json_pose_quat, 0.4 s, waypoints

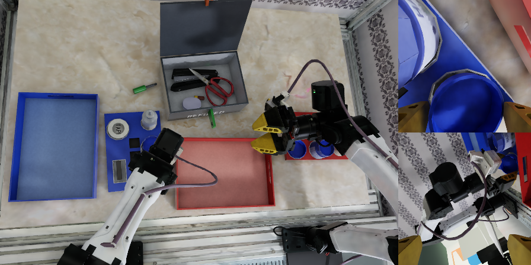R 279 -65 221, -12 96 -23, -37 -26 -89, 72. L 213 172 35, 5 -6 -100, -60 -80 2, 60. Camera 153 202 860, 20 -19 -96, -5 -98 19
{"right": {"position": [0.279, -0.065, 0.221], "rotation": [0.597, -0.778, 0.111, 0.162], "gripper": 0.072}, "left": {"position": [0.213, 0.172, 0.035], "rotation": [0.019, 0.947, -0.318, 0.030], "gripper": 0.060}}

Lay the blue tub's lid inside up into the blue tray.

{"right": {"rotation": [0.597, -0.778, 0.110, 0.162], "gripper": 0.073}, "left": {"position": [0.216, 0.172, 0.031], "rotation": [0.026, 0.947, -0.317, 0.047], "gripper": 0.019}}
